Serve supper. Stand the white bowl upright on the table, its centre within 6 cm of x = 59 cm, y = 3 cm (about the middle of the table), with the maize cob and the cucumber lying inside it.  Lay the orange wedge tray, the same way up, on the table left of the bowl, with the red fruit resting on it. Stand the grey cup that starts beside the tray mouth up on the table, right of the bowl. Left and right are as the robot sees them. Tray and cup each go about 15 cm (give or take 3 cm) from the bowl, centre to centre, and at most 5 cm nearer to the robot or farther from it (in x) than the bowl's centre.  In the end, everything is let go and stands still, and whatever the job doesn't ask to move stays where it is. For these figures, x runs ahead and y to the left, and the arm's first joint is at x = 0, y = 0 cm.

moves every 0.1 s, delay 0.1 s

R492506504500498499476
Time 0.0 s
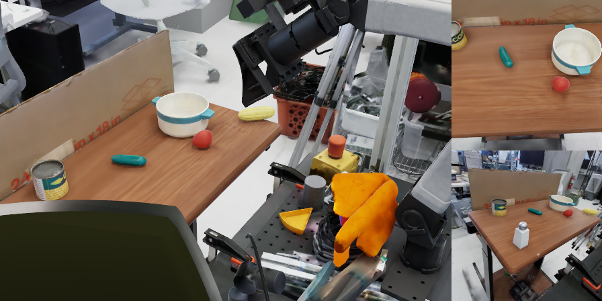C534 R512616467438566541556501583072

R484511507499496498476
R473519512498493497486
R465525515498491496507
R466525514498490496500
R465523514499490496500
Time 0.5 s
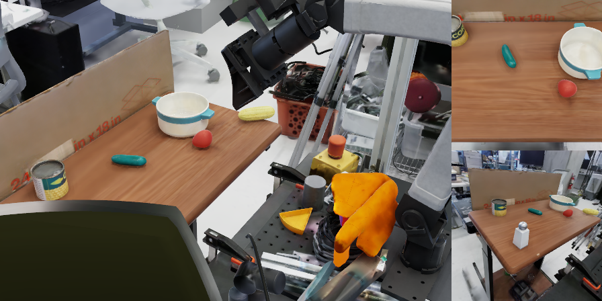C534 R504624471439571536551501586048

R463520514500489497500
R462520514500489498500
R462523513500489497500
R462526512499488496500
R463525511499488496500
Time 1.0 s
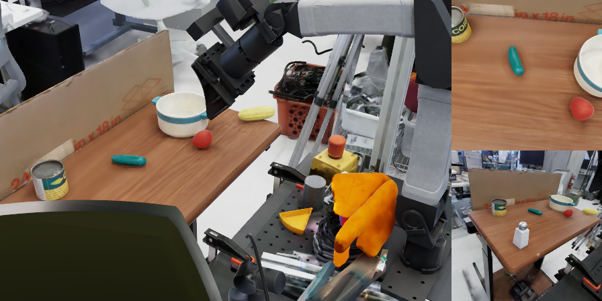C534 R492631477439573529542500591048

R462527512499488496500
R463528511499488495500
R465528510499488495500
R467530508498488494500
R472530505498489493500
